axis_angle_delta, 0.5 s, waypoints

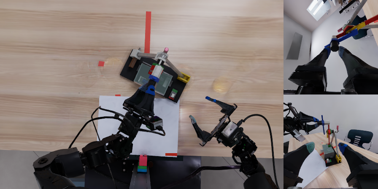R 260 -159 201, 62 77 14, 78 -63 0, 70. L 314 1 250, 91 -40 6, 28 51 -81, 22. Camera 222 20 1209, 7 0 -100, 4 -100 0

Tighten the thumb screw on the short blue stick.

right gripper: 7.0
left position: 0.0 0.4 0.1; rotation: 0.96 -0.25 0.13 0.4; gripper: 3.8
